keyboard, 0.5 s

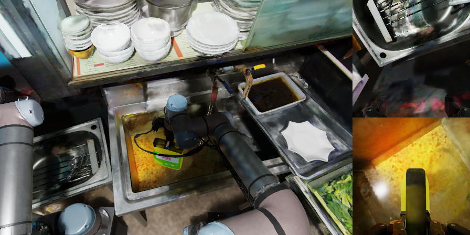R -7 898 430, -9 99 -8, 28 10 95, 30. L -562 655 487, 1 87 49, -100 0 2, 87. Camera 1087, 2 83 55, 100 -3 0

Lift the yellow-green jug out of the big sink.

R> d11 r55 s41 q2 x30
